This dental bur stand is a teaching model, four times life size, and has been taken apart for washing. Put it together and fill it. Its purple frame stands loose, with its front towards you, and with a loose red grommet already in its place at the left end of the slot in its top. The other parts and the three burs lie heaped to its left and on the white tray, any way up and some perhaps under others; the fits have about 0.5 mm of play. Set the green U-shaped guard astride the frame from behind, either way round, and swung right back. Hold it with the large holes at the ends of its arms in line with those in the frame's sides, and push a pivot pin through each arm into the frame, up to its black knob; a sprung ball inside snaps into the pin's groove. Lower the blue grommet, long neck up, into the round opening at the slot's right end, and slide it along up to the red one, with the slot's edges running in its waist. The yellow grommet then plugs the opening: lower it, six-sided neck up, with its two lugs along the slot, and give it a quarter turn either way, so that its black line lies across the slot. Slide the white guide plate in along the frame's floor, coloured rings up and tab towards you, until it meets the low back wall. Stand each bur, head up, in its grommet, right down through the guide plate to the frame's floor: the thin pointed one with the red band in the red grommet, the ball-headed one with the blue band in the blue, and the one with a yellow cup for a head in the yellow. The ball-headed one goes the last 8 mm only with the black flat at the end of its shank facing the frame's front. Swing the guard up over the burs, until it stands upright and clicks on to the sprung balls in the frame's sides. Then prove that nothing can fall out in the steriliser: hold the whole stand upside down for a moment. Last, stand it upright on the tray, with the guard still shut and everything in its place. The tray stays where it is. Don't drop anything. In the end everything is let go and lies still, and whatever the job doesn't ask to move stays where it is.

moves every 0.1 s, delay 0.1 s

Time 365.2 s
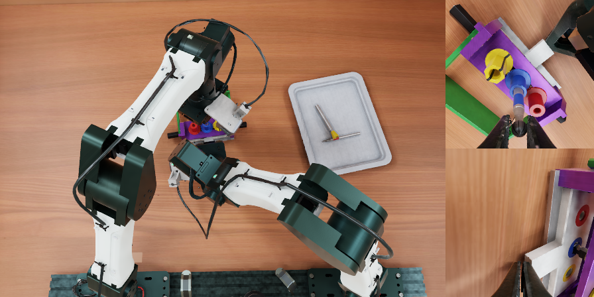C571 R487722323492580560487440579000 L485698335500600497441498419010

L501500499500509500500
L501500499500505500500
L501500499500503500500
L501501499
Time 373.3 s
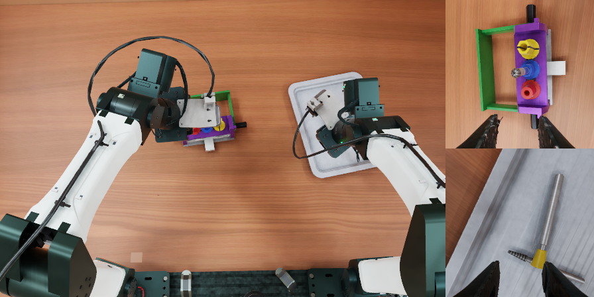C571 R558710331491593536581485557029 L479686330533588535514532406027

R517504516499513514500 L506494478501454471500
R506501515501506509500 L507495479501453471500
R501500514502503506500 L506496482501452472500
R498499513502500504500 L506497484501451472500
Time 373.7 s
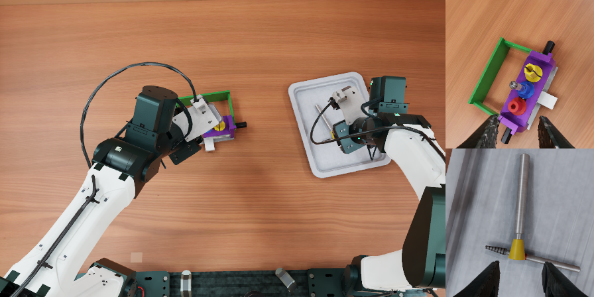C571 R564711332485592536589497545029 L483682325538574556559528424027

R499499512 L504498486502449472500
R500500511 L503499489502452475500
R501500512 L500499493503455478500
R501500509 L496498498504462482500
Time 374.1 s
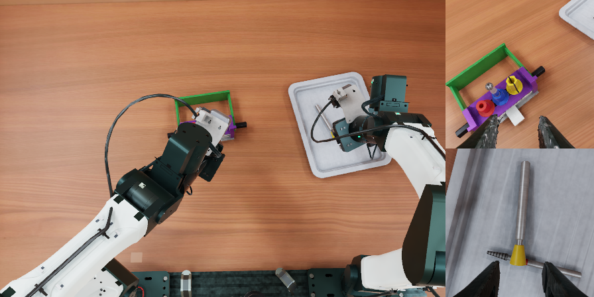C571 R564711334483592536590499545029 L491681319529564571588511454027

R500499506 L494500499504469486500
R500499503 L490502501503478492500
L490500501503485495500
L491499502502491497500
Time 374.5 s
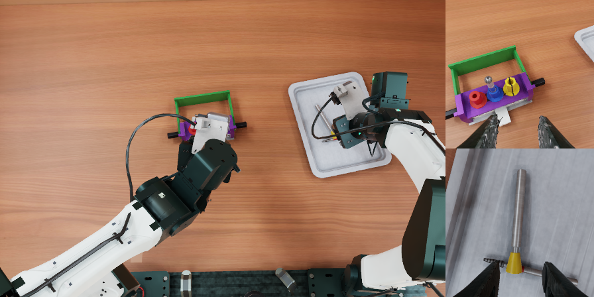C571 R564711335482591537590500544029 L492681319518560578598500478027

L493499501502494498500
L494500500502496499500
L495500500502497500500
L496500499
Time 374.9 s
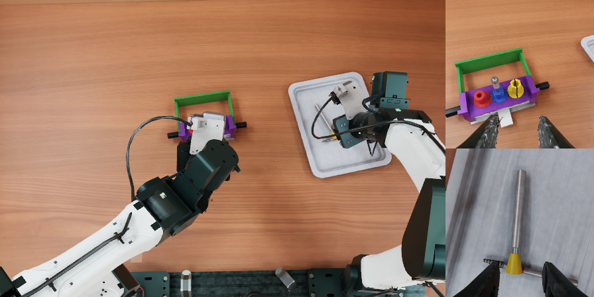C571 R564711336482591537590500545029 L490680320514558580599498484027

L497501498
L498501498
hold
hold
